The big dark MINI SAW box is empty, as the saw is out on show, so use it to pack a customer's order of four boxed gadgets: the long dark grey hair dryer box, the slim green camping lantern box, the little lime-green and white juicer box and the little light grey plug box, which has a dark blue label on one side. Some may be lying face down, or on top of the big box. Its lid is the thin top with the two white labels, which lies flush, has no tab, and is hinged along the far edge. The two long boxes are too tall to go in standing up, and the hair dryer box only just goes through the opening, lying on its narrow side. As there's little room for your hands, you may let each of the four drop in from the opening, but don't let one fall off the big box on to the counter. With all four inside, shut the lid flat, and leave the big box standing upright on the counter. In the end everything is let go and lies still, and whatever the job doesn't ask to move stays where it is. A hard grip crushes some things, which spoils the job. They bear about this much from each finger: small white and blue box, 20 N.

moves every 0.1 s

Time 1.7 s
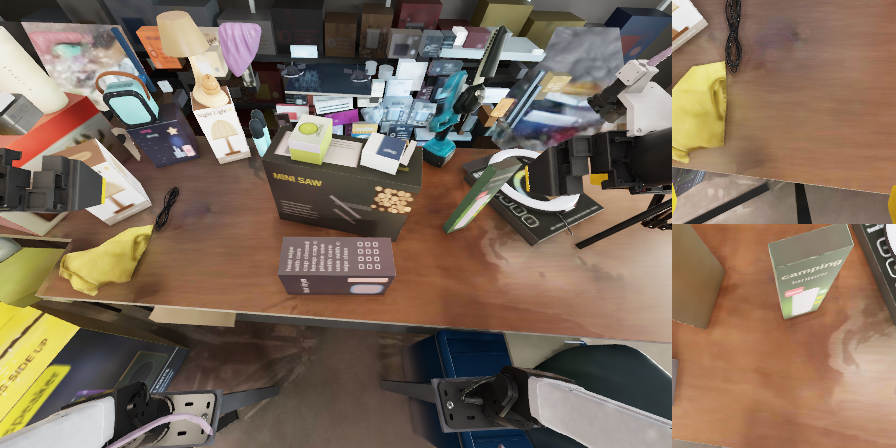C557 R582561309496586551600501507094 L406562302497587549600501504094

R494500504500497500500 L509500506500501500500
R489501508499493500500 L517499511501502499500
R482501513499489500500 L527499519502503499500
R476500517500485501500 L531497524503502498500
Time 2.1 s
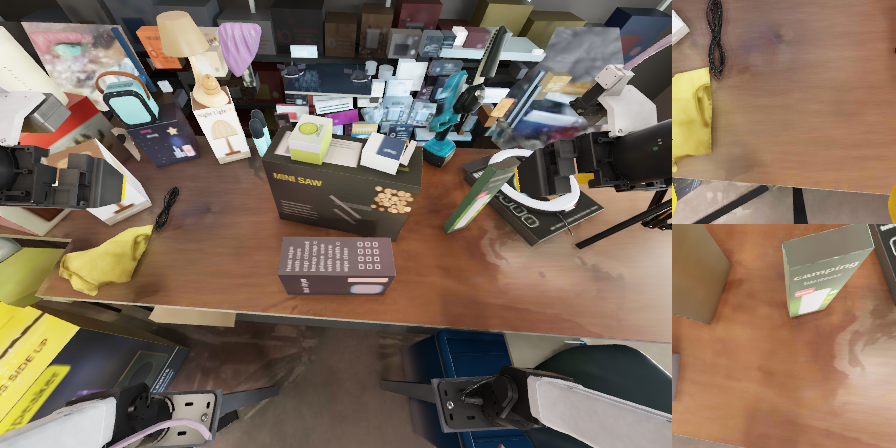C557 R579563312493587548599501513094 L413563305501587549600500498094

R474495517502484501500 L531495524504501498500
R472493518503483502500 L531493525505500498500
R470492519503483502500 L532489526506500499500
R469493520503482502500 L533487527507500499500
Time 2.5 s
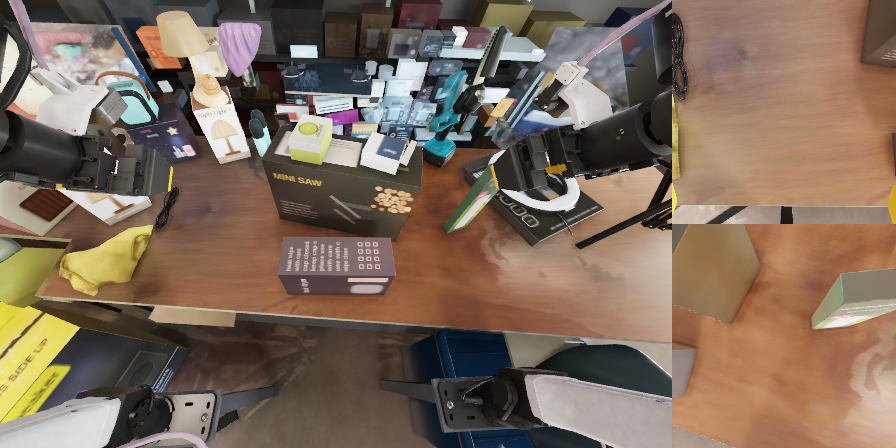C557 R572564317485588545596502528094 L426565312505587549600499492094

R476493515503486502500 L522488521506499499500
R476493515503486502500 L523488521506498499500
R473491517504485502500 L527487524507499499500
R469493520504482503500 L534487528508501498500
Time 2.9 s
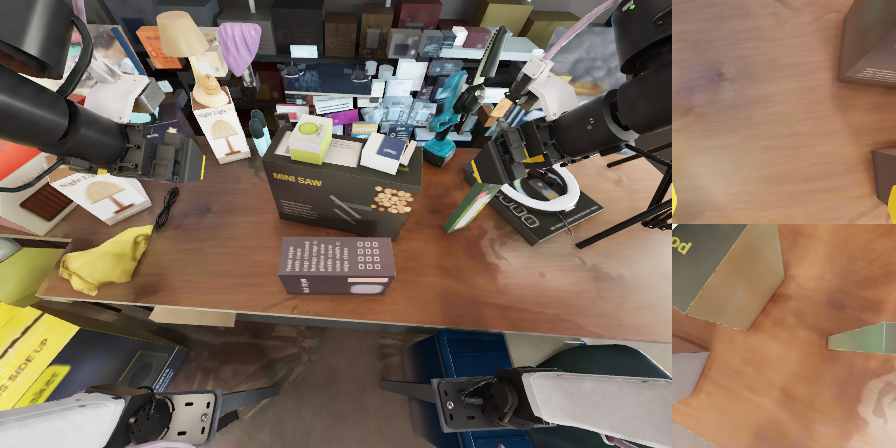C557 R565565321478588542591502541094 L435565319507586551599498489094

R475494515503486503500 L523489521506499498500
R475494515503485502500 L524488520506499498500
R471493516504484502500 L528487523508500498500
R467494518503482503500 L536487527509501498500
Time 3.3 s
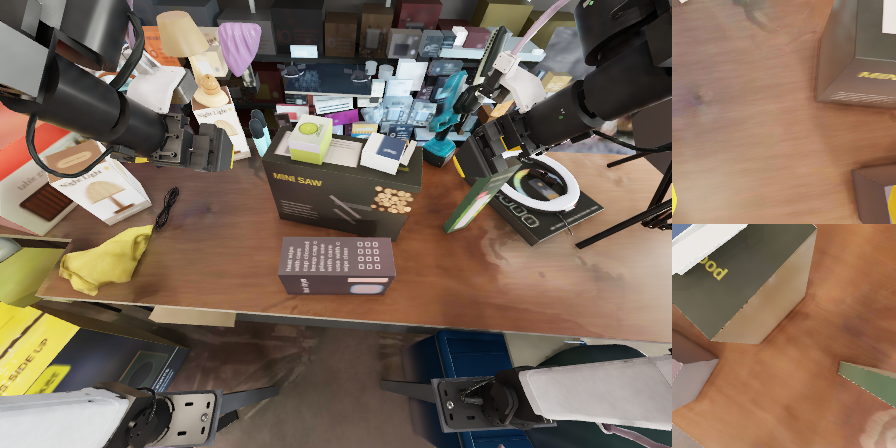C557 R558565326472588539584503554094 L445564325510584554599498486094

R474495513502486503500 L525489521506500499500
R474496513503485503500 L525489521506499499500
R472495513504484503500 L528487523508499498500
R467495516504482503500 L536488526508501498500
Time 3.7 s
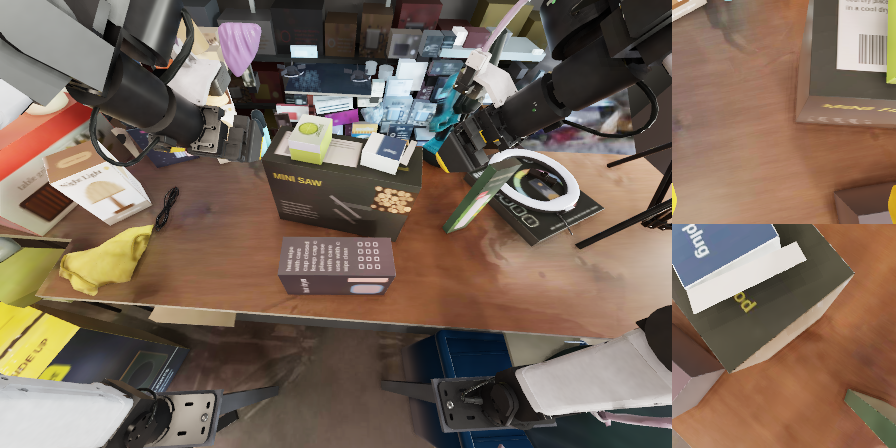C557 R551566331466587535576503565094 L455565331512582556598498483094

R473496512503485503500 L526490520506500498500
R473497512503485503500 L526491521507500498500
R471496513503484503500 L530488523508500498500
R466497516504482504500 L537488526509501497500
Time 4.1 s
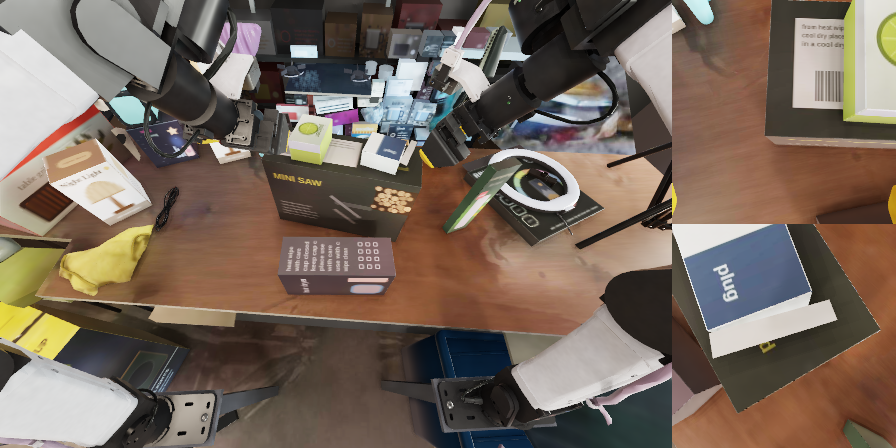C557 R544567336461586531566503575094 L465565338514580559598498479094

R473498511503485504500 L528491521507500498500
R473499510503485504500 L526493521507500498500
R472496511504485504500 L527490522508500498500
R470496512504485504500 L530489522509500498500
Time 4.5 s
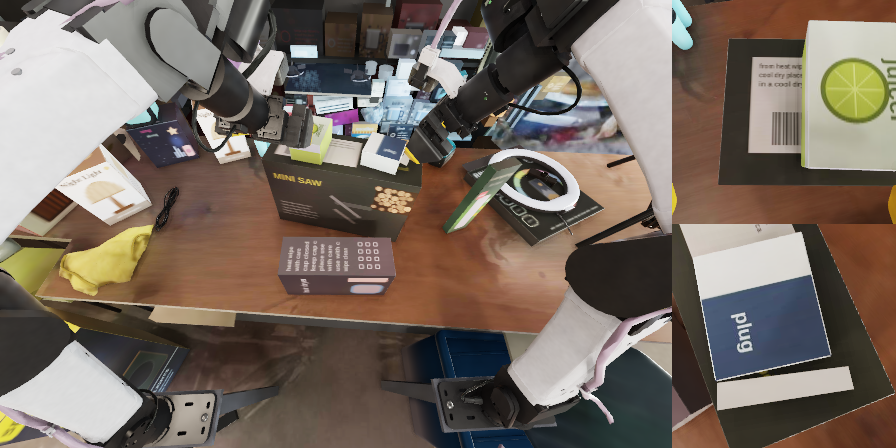C557 R538568339456586528557502582094 L473566343516578561597498477094

R475499508503487504500 L524492517507500498500
R479498507503489504500 L519492515506499498500
R481496505504491504500 L515491514506499498500
R482496505504491504500 L515491514506499498500
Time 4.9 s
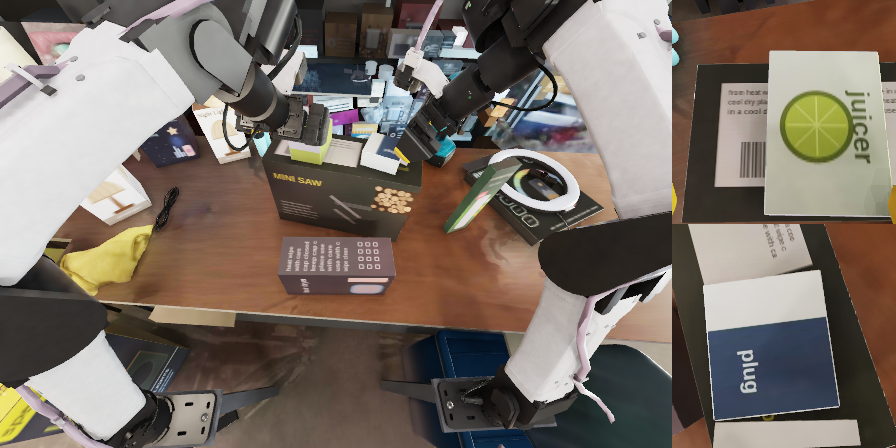C557 R532569342453585524548502588094 L480567347517575563597499475094

R483497504503492503500 L514492512506500498500
R484497505503493503500 L512492511506499498500
R486497503502494503500 L510491509505499499500
R487497502501494503500 L510491508505499499500
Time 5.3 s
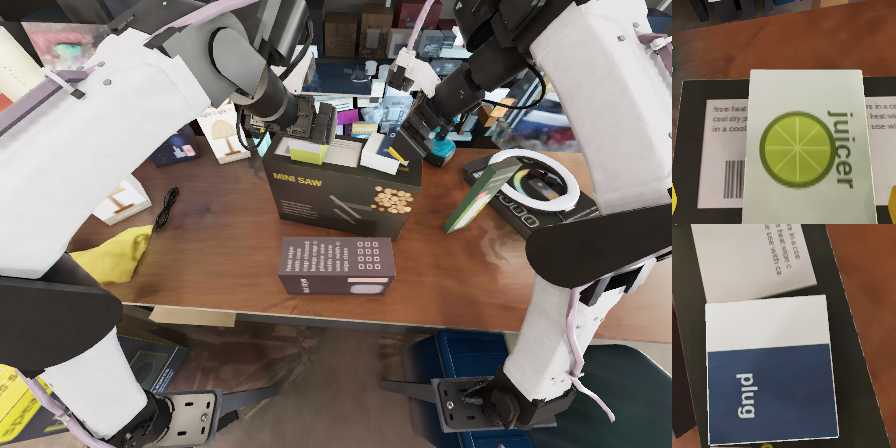C557 R530569344451584524544500590094 L483567350518574565597499475094

R487497502501495503500 L510492509504499499500
R486498502502494504500 L510493509504500499500
R488498501502495504500 L508493507504499499500
R489497500502496503500 L505494504503499499500
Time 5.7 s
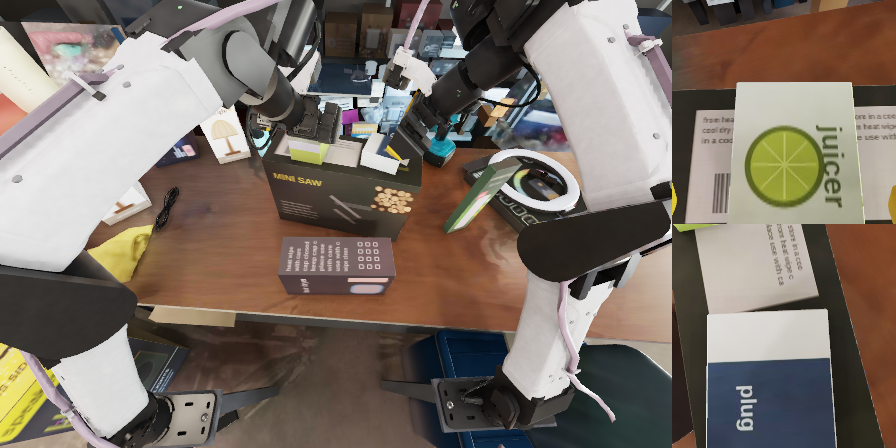C557 R528569345450583523541499591094 L485568351518573566597500474094

R491498499500497503500 L504492504504499499500
R492499499500497503500 L503491504504499499500
R492498499500497503500 L503492504503499499500
R492499499500497502500 L503492503503499499500
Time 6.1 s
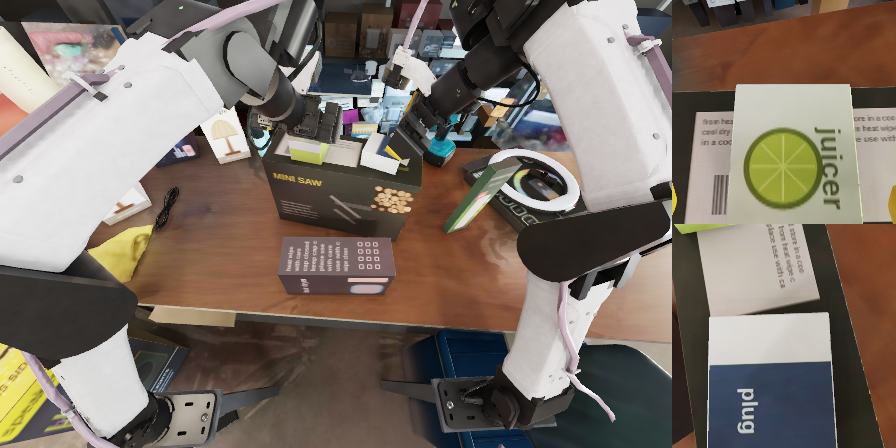C557 R528569345450583523541499591094 L485568351518573566597500475094

R492499499500497502500 L503492503503499499500
R492498500500498503500 L503492503503499499500
R492497500501498503500 L503492503503499499500
R493497500501498503500 L503492503503499498500
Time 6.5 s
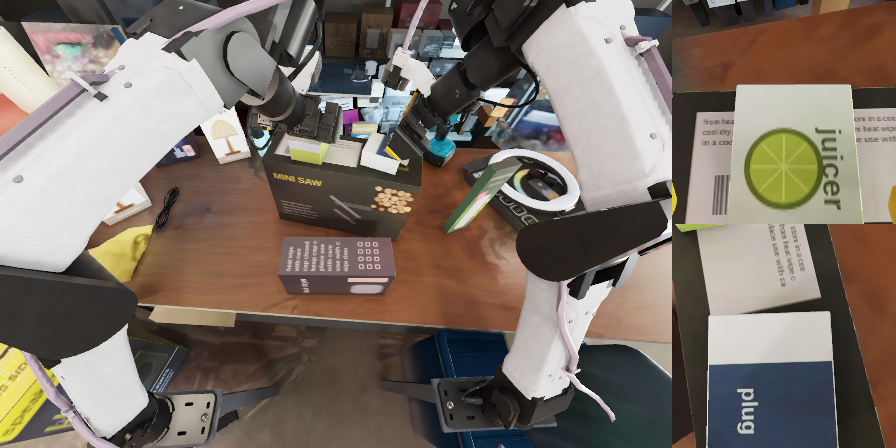C557 R528569345450583523541499591094 L485568351517573566597500475094

R493497499500498503500 L503492503503499498500
R493498498500498502500 L503493503503500499500
R493498499500498502500 L503493503
R493498499500498502500 L503493503
R493497499500498503500 L503493503
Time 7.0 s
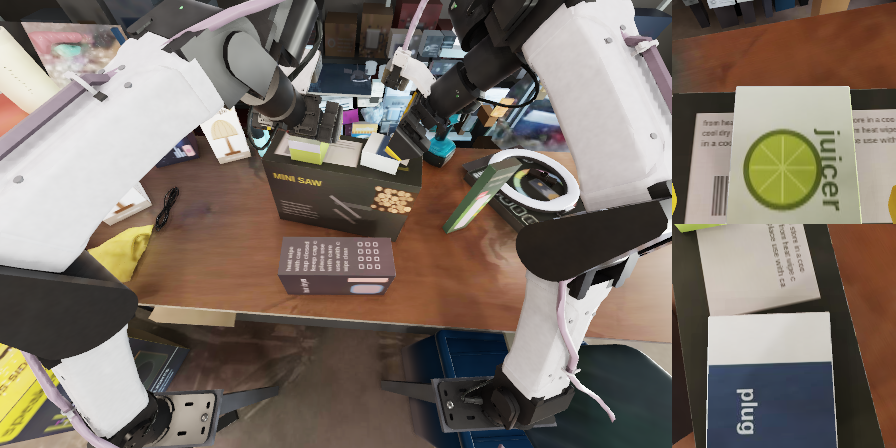C557 R528569345450583523541500591094 L486567351517573566597500475094

R493497499501498503500 L502493503
R492497499501498503500 L503493503
R493498499500498502500 L502493503
R493496497500498502500 L502493503
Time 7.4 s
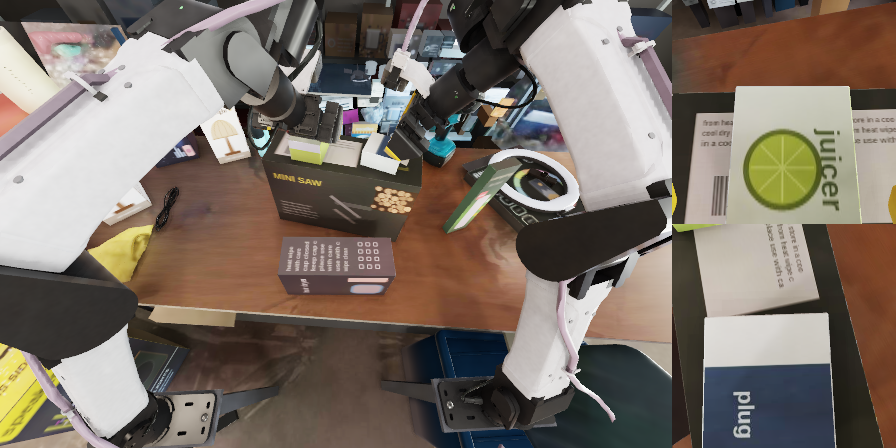C557 R528570345450583523541500591094 L486567351517573566597500475094

R493495498501497503500 L503493503
R493495499501498503500 L502493503
R493496499501498503500 L502493503
R493496499501498503500 L503493503
R493496499501498503500 L503493503
R493496498500498503500 L502493503
R493496498500498503500 L502493503
R490495497500497504500 L503493503503499499500
R488494496500496504500 L503492503503499498500
R487498495500495504500 L505497503503499498500
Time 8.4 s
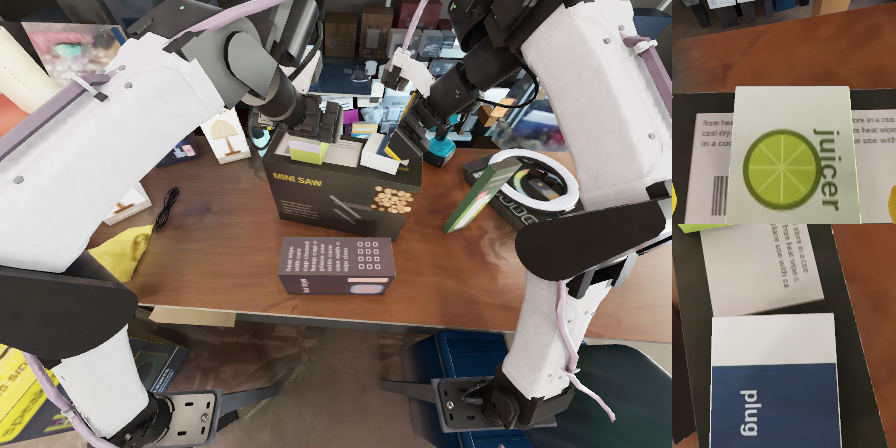C557 R528569344449583522540500592094 L486567352518572567597500475094

R486501495501495504500 L507501504504499498500
R487511496500496504500 L506511504
R489511493500497504500 L502517503
R491499491502497504500 L499508501
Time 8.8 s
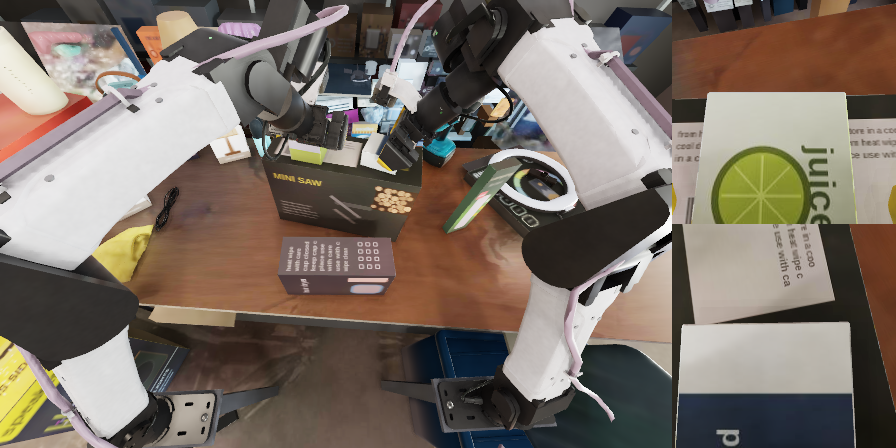C557 R525578345448584519539503592094 L488573354518572568597500475094

R492495491503498504500 L498501501
R492495494504498503500 L497498501
R493497494503498503500 L497498501
R493497495502499502500 L496497500
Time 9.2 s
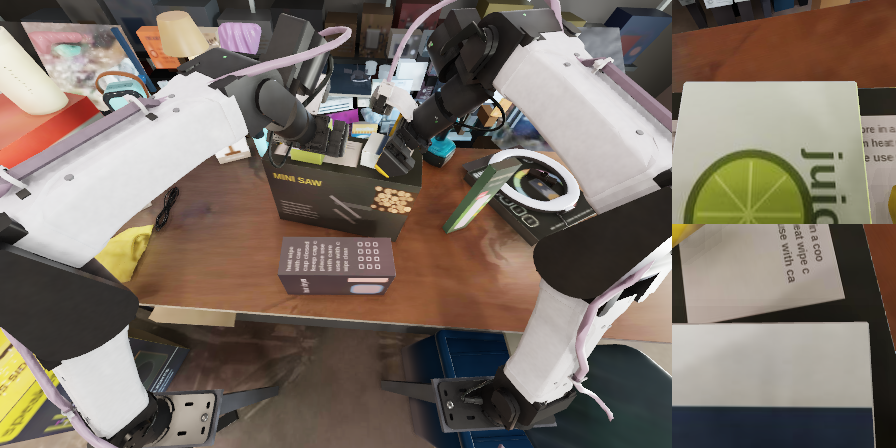C557 R525581345448583520538502592094 L489577355517572567597500475094

R494495495502499502500 L496493500
R495493496503499502500 L496491500
R496493497503500502500 L496491500
R496494497503500502500 L497491500502500498500
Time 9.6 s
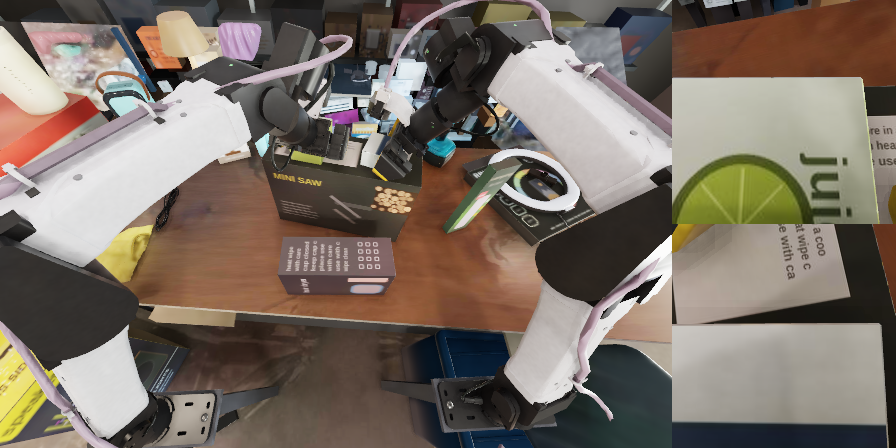C557 R524583346448583519538502593094 L489580355518572567597500475094

R497495497 L497491500
R497495497 L497490499
R497494497 L497490499
R497494497 L497490499
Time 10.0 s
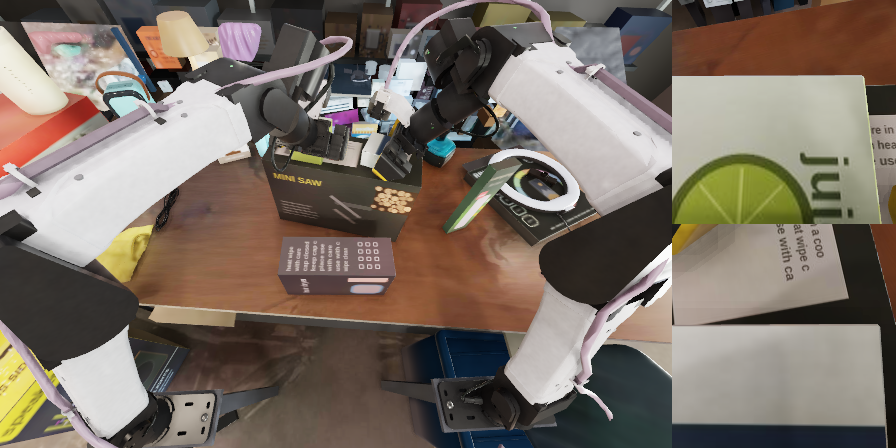C557 R524583346448583521538501593094 L489580355517572567597500475094

R497494497 L497490499
R497494497 L497490499
R497494497 L497489499
R497494497 L497489499
R497495497 L498491500
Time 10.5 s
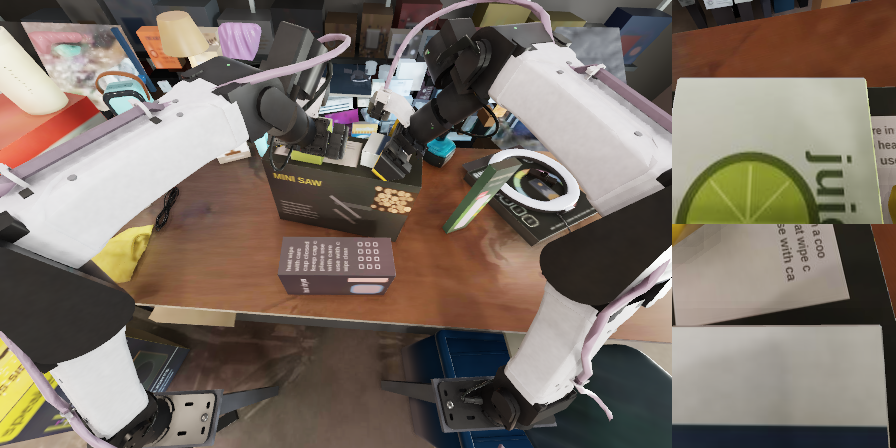C557 R524583346447583521538501593094 L489579355518572568597500475094

R498495497 L499493500
R499495498 L499495500
R499495499 L499495500
R499495500 L499495500
R499495500 L499495500
R499495500 L499495500
R499495500 L499495500
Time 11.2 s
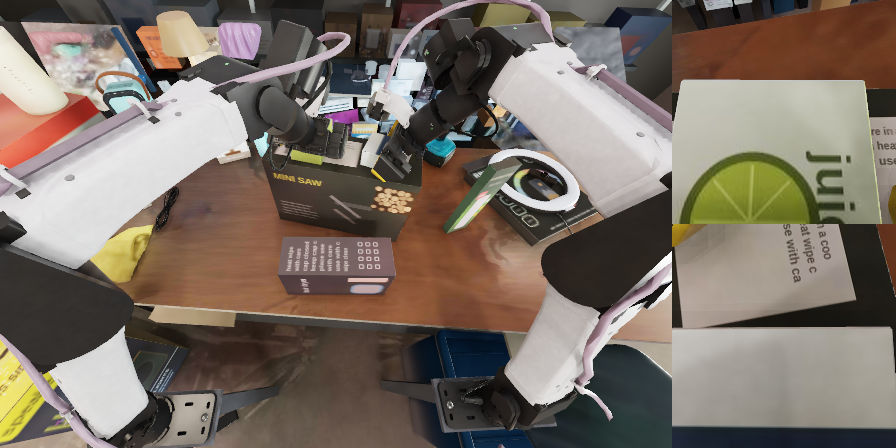C557 R524583345447583520538501593094 L489578355518571568597500475094

R499495500 L499495500
R499495500 L499496500
R499495500
R499495500
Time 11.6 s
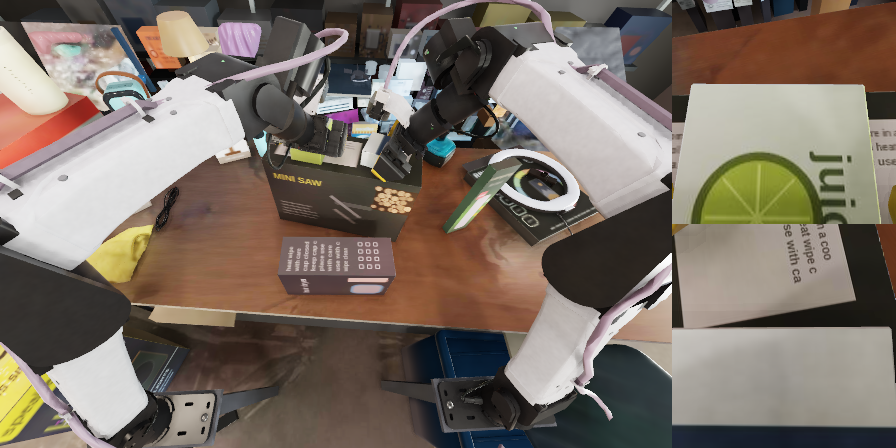C557 R524583345447582521538501593094 L488577355518571568597499475094

R499496500
R499497500
R499498500
R499498500
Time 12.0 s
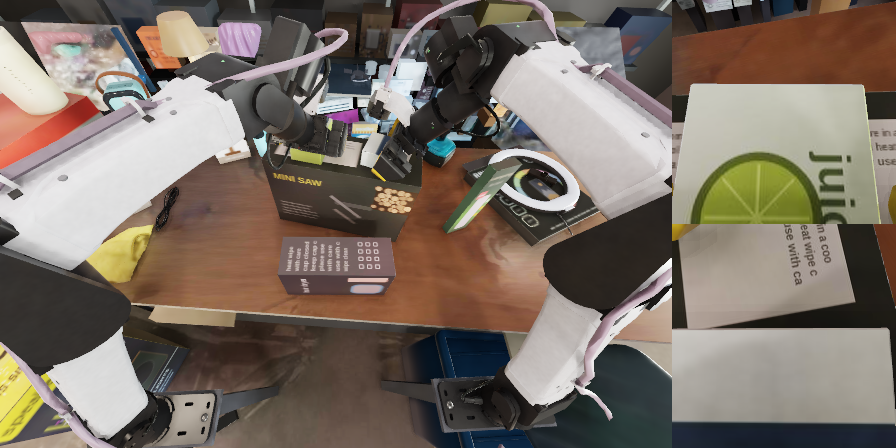C557 R524582345447582521538501593094 L488577355518571568597499475094

hold
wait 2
R500499501500500500495 L500500500500500500495
R500499501500500500495 L500500500500500500495
R500499501500500500495 L500500500500500500495
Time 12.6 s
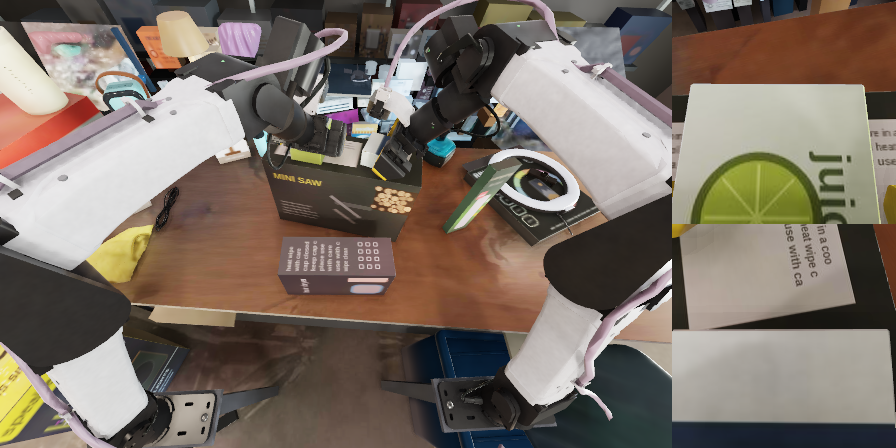C557 R523582345447582521538501593089 L488577355518571568597499475089

R500499501500500500495 L500500500500500500495
R500499501500500500495 L500500500500500500495
R500500501500500500495 L500500500500500500495
R500501500500500500495 L500500500500500500495
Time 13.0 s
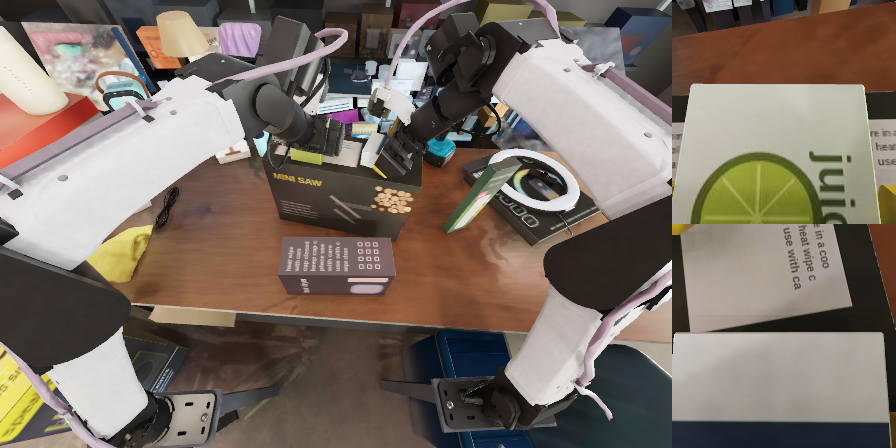C557 R523581345447582522538500593082 L488577355518571568597499475082

R500502500500500500495 L500500500500500500495
R500502500500500500495 L500500500500500500495
R500502500499500500495 L500500500500500500495
R500502500499500500495 L500500500500500500495
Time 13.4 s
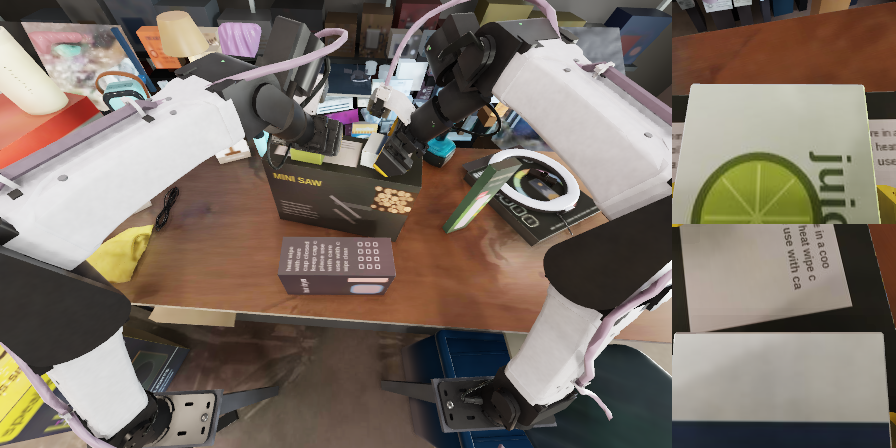C557 R523581345447582522538500593075 L488577355518571568597499475075

R500502500500500500495 L500500500500500500495
R500502500500500500495 L500500500500500500495
R500502500500500500495 L500500500500500500495
R500502500500500500495 L500500500500500500495
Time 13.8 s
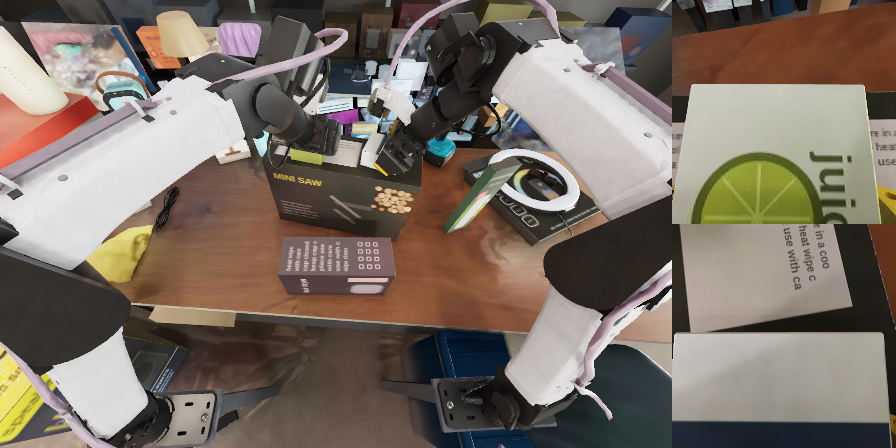C557 R523581345447582522538500593069 L488577355518571568597499475069

R500502500499500500495 L500500500500500500495
R500502500499500500495 L501500500500500500495
R500502500500500500495 L501500500500500500495
R500502500500500500495 L501500500500500500495
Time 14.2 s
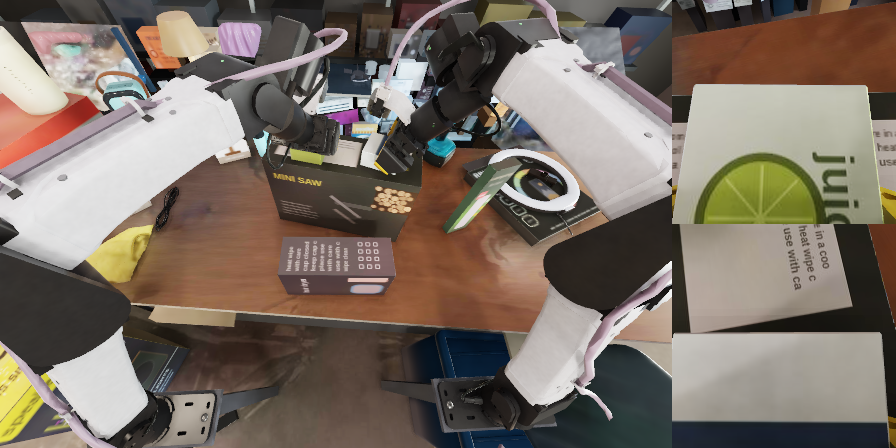C557 R523581345447582522538500593062 L488577355518571568597499475067

R500502500500500500495 L501500500500500500508
R500502500
hold
R500502500
R500502500
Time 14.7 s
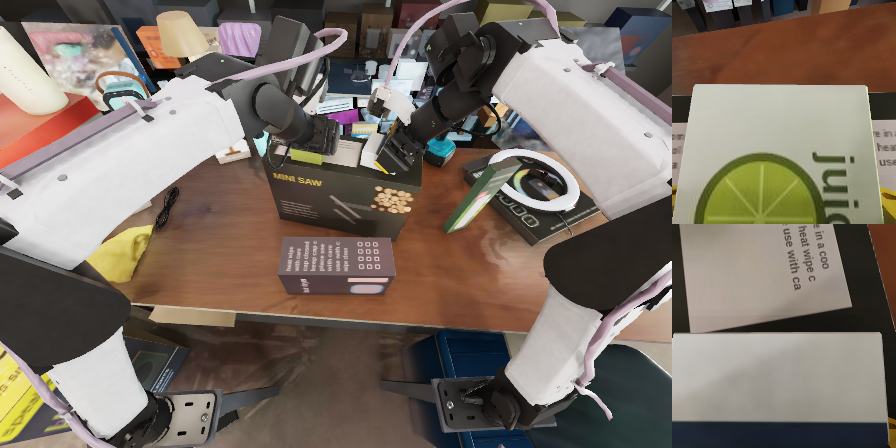C557 R523581345447582522538500593060 L488577355518571568597499475066

R500502500
R500502499
R500503499
R500503499
R500503499
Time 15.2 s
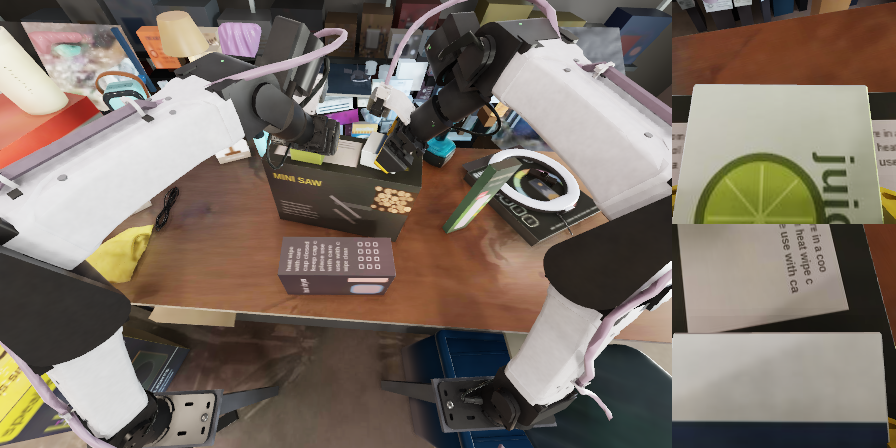C557 R523581345447582522538499593060 L488577355518571568597499475066

R501503498
R501503498
R500503498
R500503498
R501503498
R501503498
R501503498
R501503498
R501503498
R501503498
R501503498
R501503498
R501503498
R500502499
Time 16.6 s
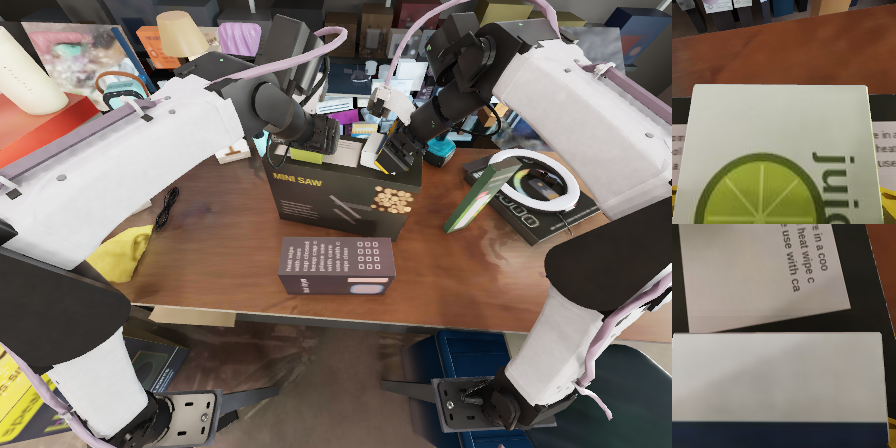C557 R523581345447582522538499593060 L488577355518570569597499475066

R500502499
R500502500
R500502499
R500502500
R500502500
R500502500
R500494500 L500492500
R500486500 L500483500
R503479498 L495479501
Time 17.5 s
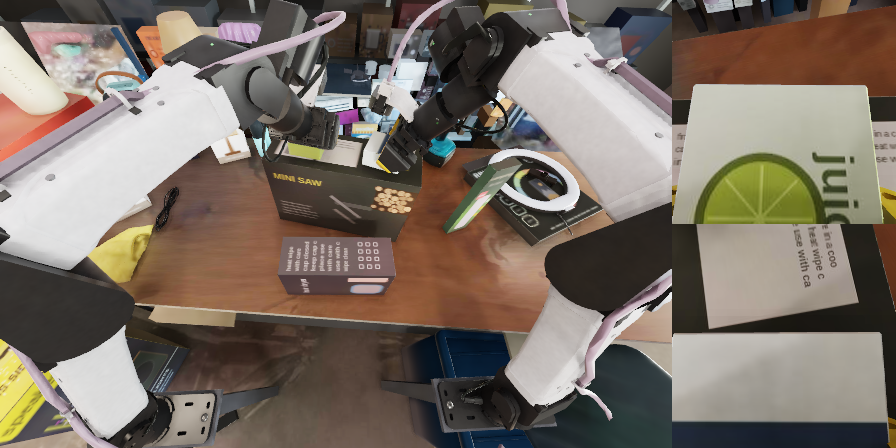C557 R524578343447582522538500593060 L488572355519570569597499475067

R505479499 L489483501
R514489490500501499500 L476491498500499501500
R522490484501502499500 L464491498
R527489478 L458489495501498501500
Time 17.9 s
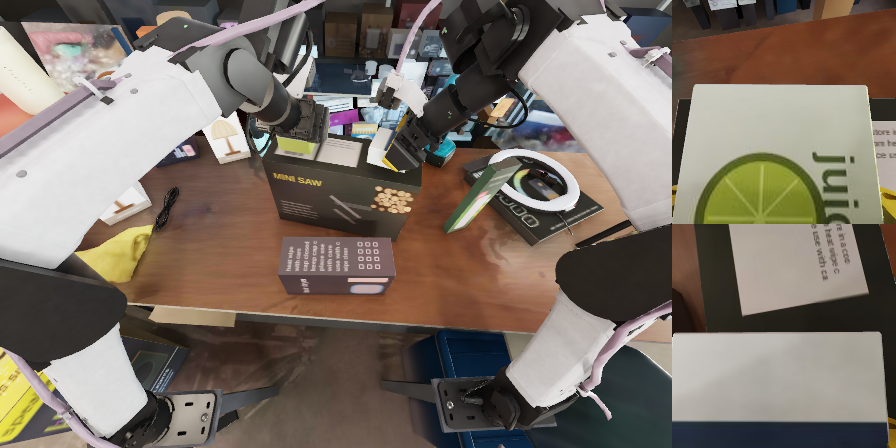C557 R527574338447582521538501592060 L481570355517572567597499477067

R532488476504502499500 L456485492503499500500
R534493474504502499500 L456485489504500499500
R534498473504502499500 L455490487503500500500
R526500482503501499500 L467495490
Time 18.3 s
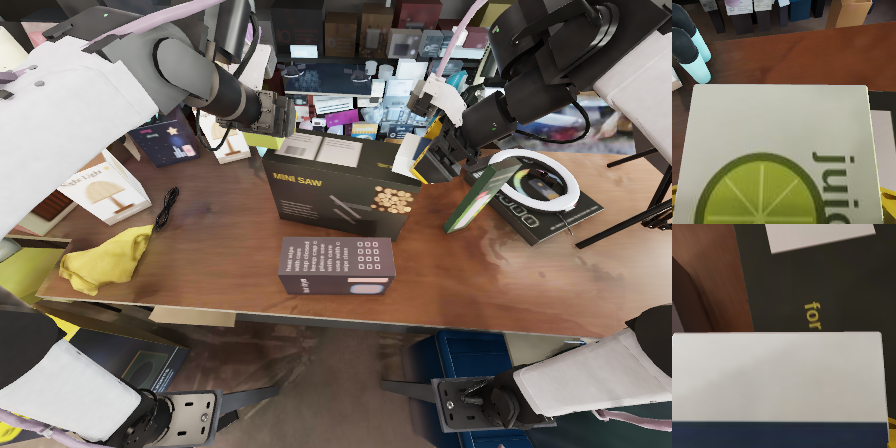C557 R535570329448582526541498591060 L468566353516569570598498480067

R525503482503501499500 L468499490502501501500
R526507479503501499500 L467504490
R531509474502502499500 L458506487502501500500
R524504482 L468502490
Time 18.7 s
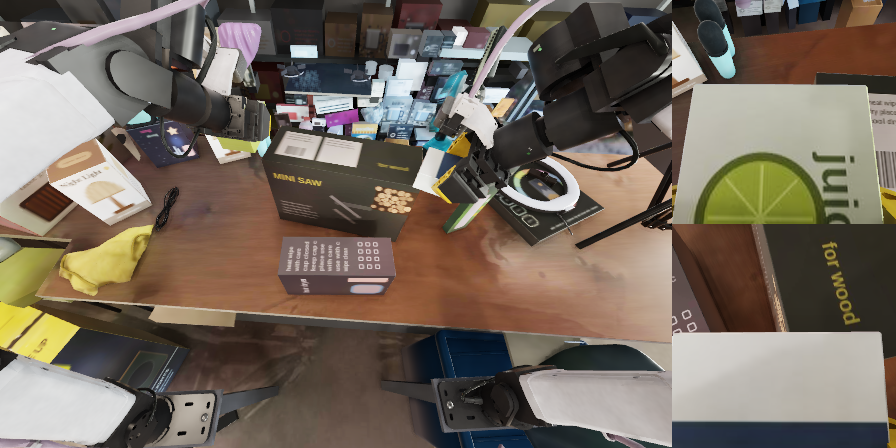C557 R544571321449581529543495590060 L456567351515568572598498482067

R522509483503500499500 L472507487
R522518480 L474514487502503501500
R523522479 L472519486
R520526482 L475526485
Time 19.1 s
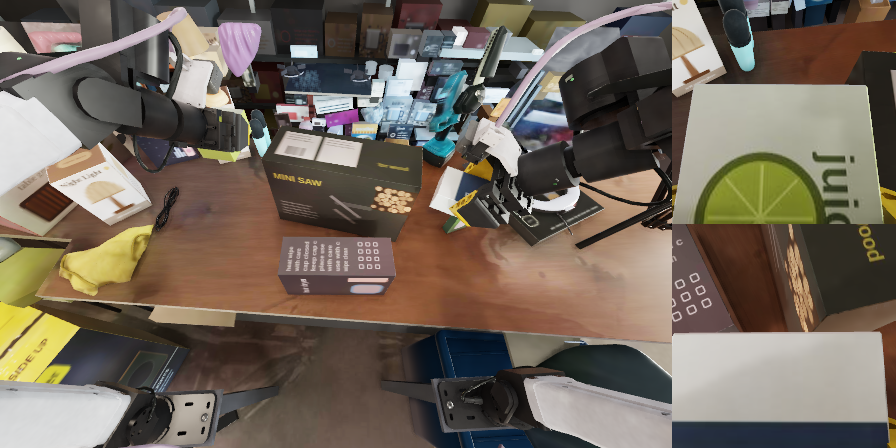C557 R551576312450581532545492589060 L445571348514567573598499482067

R517532486 L481531484500503501500
R516538485499498499500 L484537482499503501500
R515541488498497499500 L487541482498503501500
R515542491497497500500 L490543482498503501500
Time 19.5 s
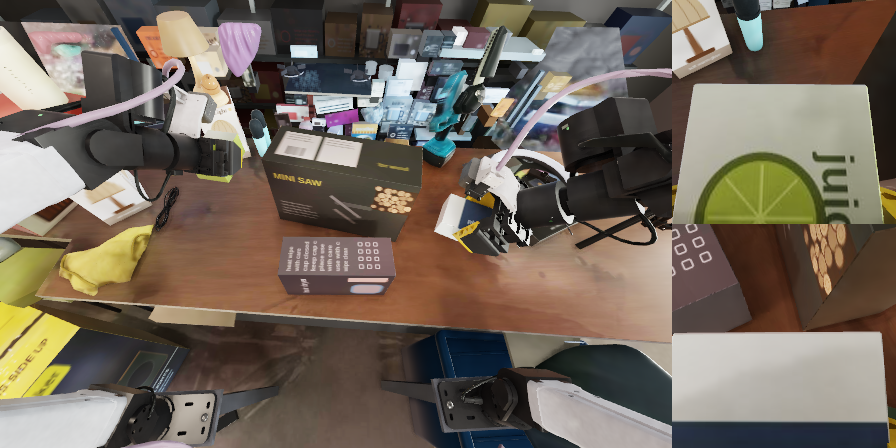C557 R556586307450581532544492589060 L441581345514567573598499482067

R515543493497496500500 L492544481498504501500
R511532495498497500500 L494533484498503501500
R510531495498496500500 L495532484498503501500
R511534496498497501500 L496534485
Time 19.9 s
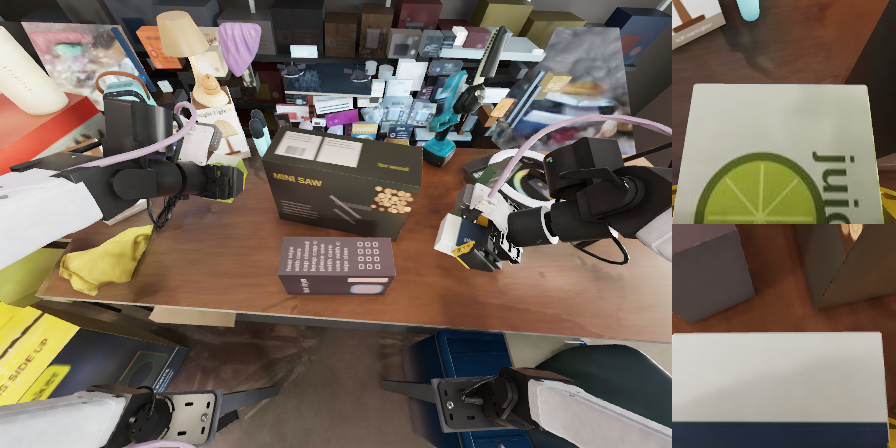C557 R559599304450582529542494590060 L439594341516568572598499480067

R513542495497497501500 L495541482499503501500
R510533496497497501500 L495535484498502501500
R509535496496497501500 L496535484498502501500
R510539497496497501500 L496537485499503500500
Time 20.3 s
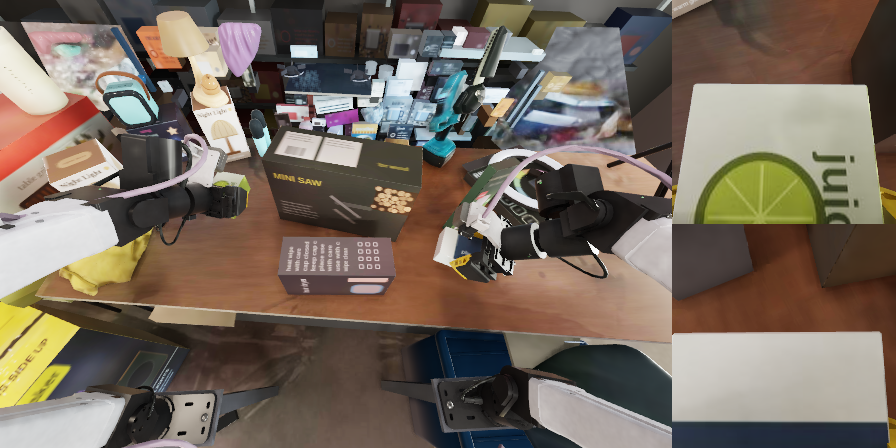C557 R562607303449582528541494591060 L438603338516568571598499479067

R512547495495497501500 L496546482498503501500
R509536494495497501500 L496537484497502501500
R508535494496497502500 L497539484496502501500
R508534497497498502500 L497541486497502501500
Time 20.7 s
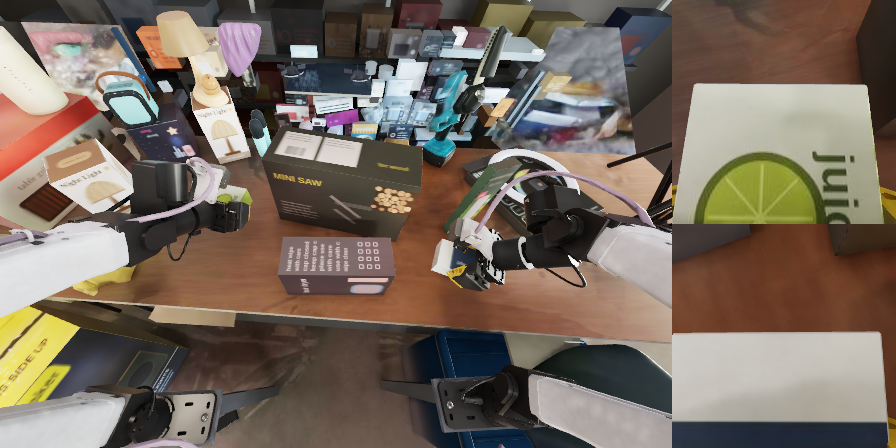C557 R565619303449582525539496592060 L438612336517567572597500477067

R507536495495498502500 L497546484495502501500
R505532494495498501500 L497545484494502501500
R504527495497499501500 L497538487495502501500
R504522495497499501500 L497530489496501501500
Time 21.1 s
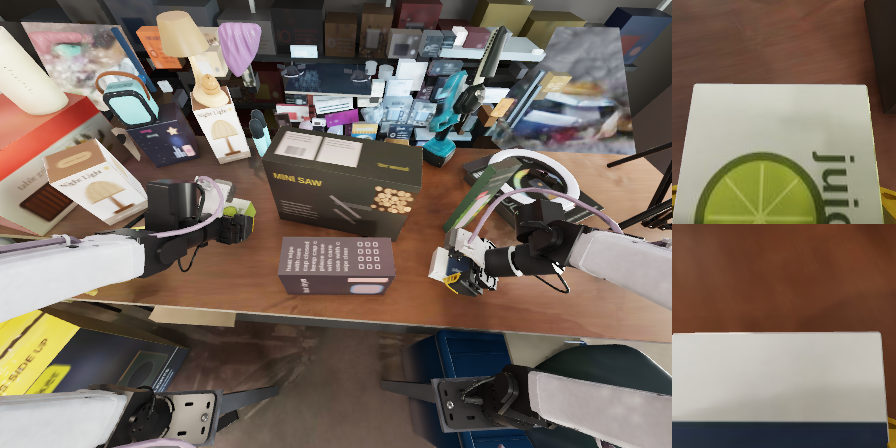C557 R566628302448582524537496593060 L438621334518568571597500476067

R503520495496500502500 L497528489496501500500
R502518496496500502500 L497525490496501500500
R502518496496500502500 L497525489496501500500
R502515496496500502500 L498523489496501501500
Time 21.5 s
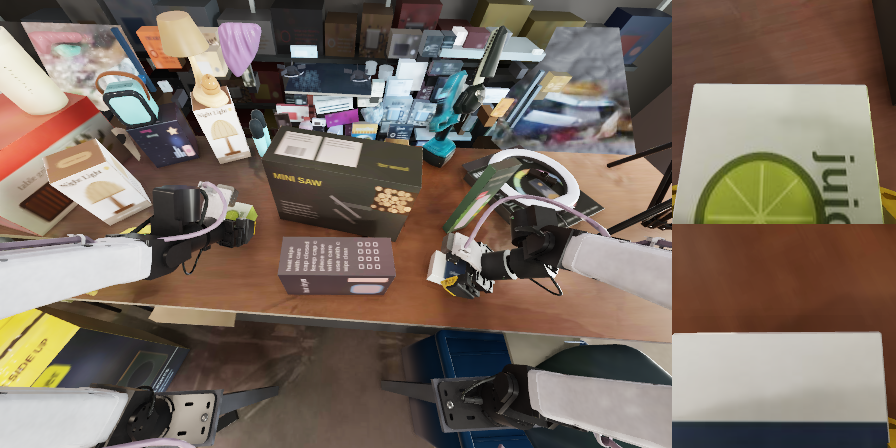C557 R567632302448582523537497593060 L437626334518568571597500476067

R502515496497500502500 L498523489496501501500
R502515496497500502500 L498523489497501501500
R502516495496501502500 L498523489497501501500
R501514495496501502500 L498521488496501501500
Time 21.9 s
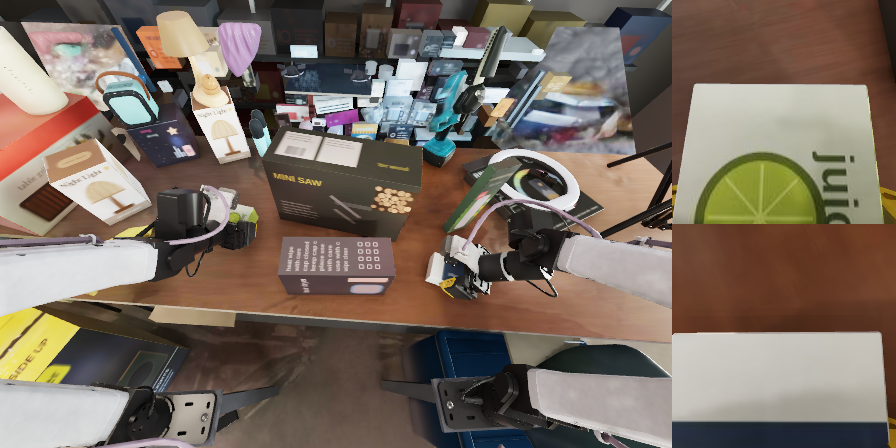C557 R567635302448582523537497593060 L437628334518568571597500476067

R501510496496501501500 L498518488496501501500
R501508496496500501500 L498515489497501501500
R502508496496500501500 L498515489497501501500
R502508496496500501500 L498515489496501501500
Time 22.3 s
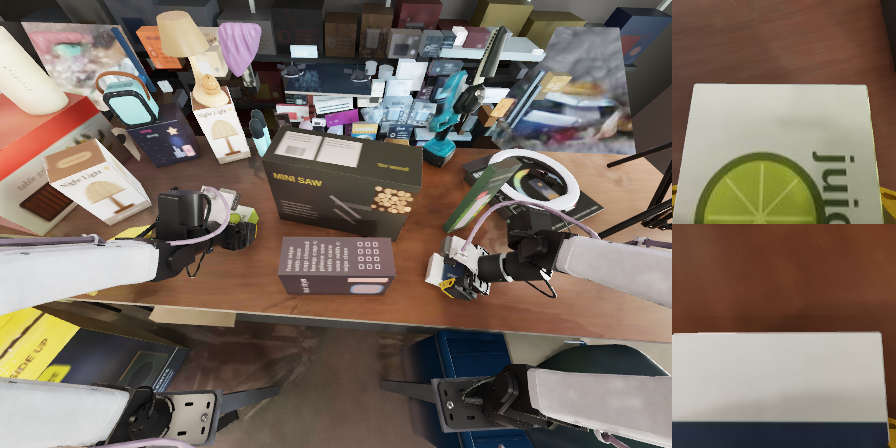C557 R567635302448582523537497593060 L437629334518568571597500476067

R502508496496500501500 L498515489496501501500
R502507496497501501500 L498515489496501501500
R502507496497501501500 L498515489496501501500
R502506497 L498514489496501501500
R502505497 L498514489496501501500
R502505497 L498514489497501501500
R502505497 L498514489497501501500
R501505497 L498514489496501501500
R501505497 L498514489496501501500
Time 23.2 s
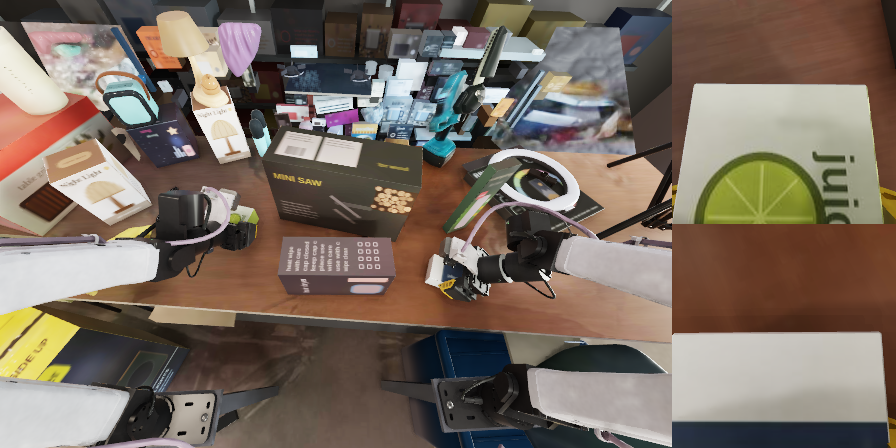C557 R567636302448582522537498593060 L437629334518568571597500476067

R501505498 L498514489497501501500
R501504499 L498514489497501501500
R501504498 L498514489496501501500
R501503498 L498514489496501501500
R501503498 L498514489497501501500
R501503499 L498514489497501501500
R501503499 L498514489496501501500
R501503499 L498514489496501501500
R501503499 L498514489497501501500
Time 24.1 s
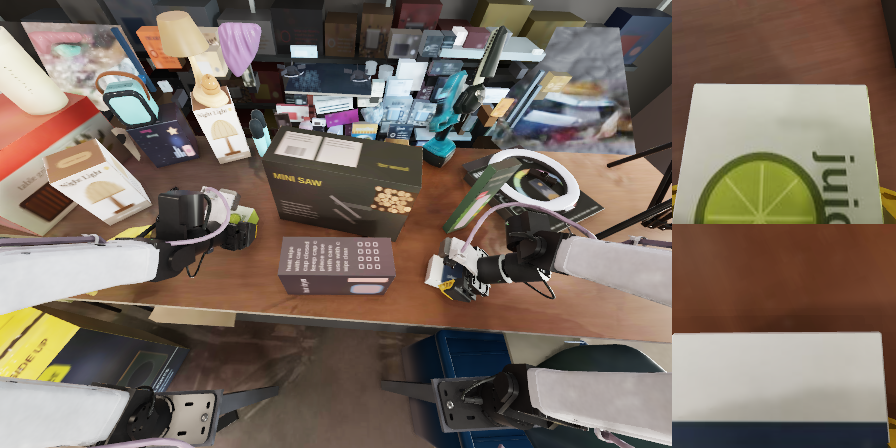C557 R567636301448582522537499593060 L437629334518568571597500476067

R501503499 L498514489497501501500
R501502499 L498514489496501501500
L498514489496501501500
L498514489497501501500
L498514489497501501500
L498514489496501501500
L497517487496501501500
L497519485495501501500
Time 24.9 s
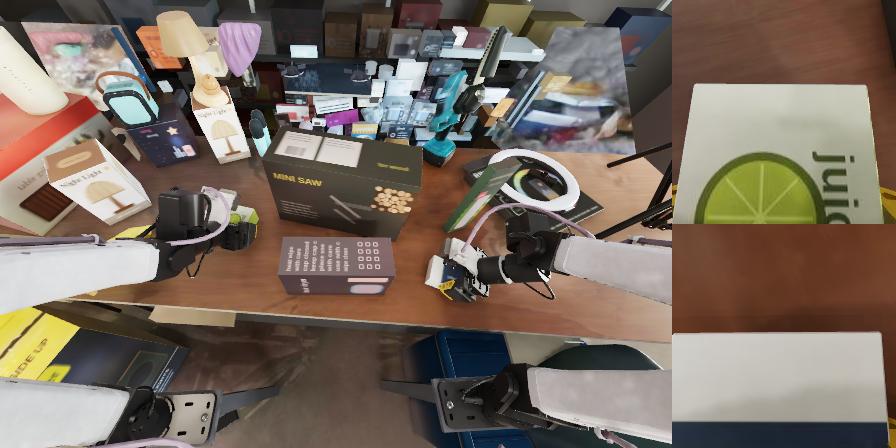C557 R567637301447582522538500593060 L437629334518568571597500476067

L497521483495501501500
L497521483495501501500
L497520483495501501500
L497519484495502501500
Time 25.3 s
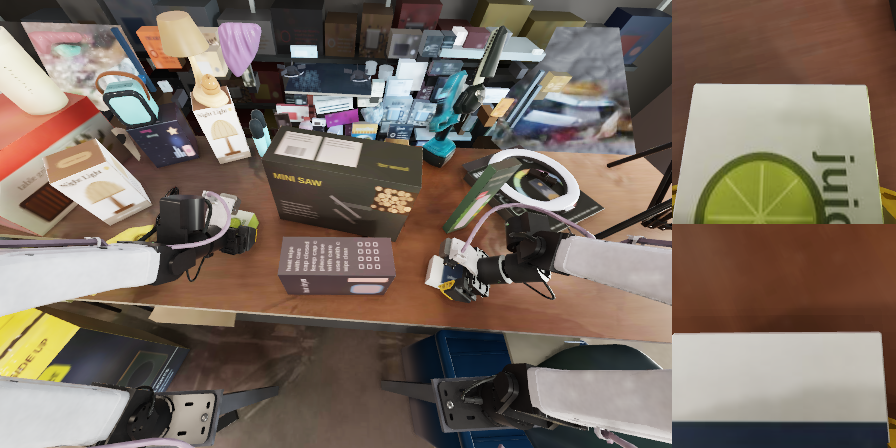C557 R567637301447582522538500593060 L437631332518570569597499476067

L497517486496501501500
L497516487496501501500
L497515488496501501500
L497514489496501500500
L498514489496501500500
L498514489497501500500
L498514489497501501500
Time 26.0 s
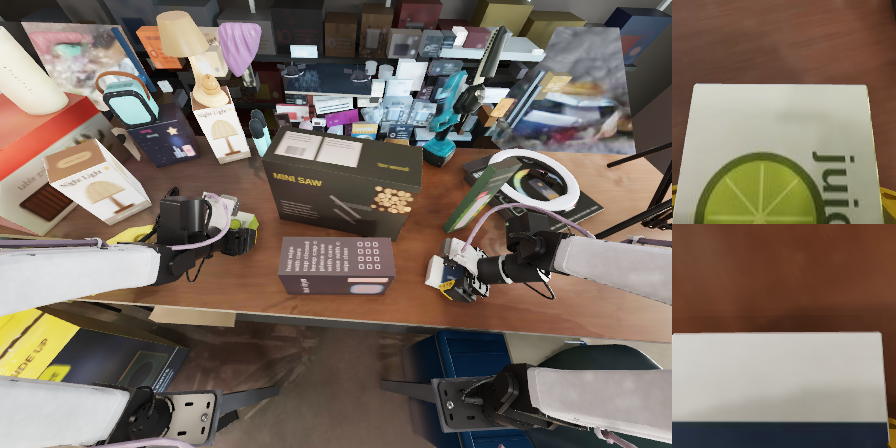C557 R567637301447582522538500593060 L437632331518570569597499475067

L498514488496501501500
L498514488496501501500
L498514488496501501500
L498514488496501501500
L498514488496501501500
L498514488496501501500
L498514488496501501500
